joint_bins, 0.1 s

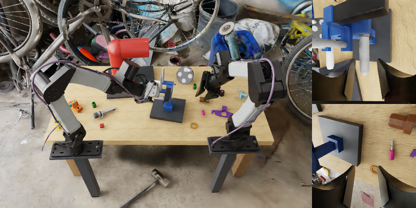R joints 7 76 37 -25 -20 25, 245 -225 513, 37 40 -84, -12 -87 -47, 43. L joints -50 84 39 7 25 55, 213 6 548, 14 -82 -56, -85 19 -49, 41. Camera -578 26 1402, 66 -3 -75, -4 -100 0

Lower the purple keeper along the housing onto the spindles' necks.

120 145 145 108 138 119 128 128 128 128 128 128 128 121
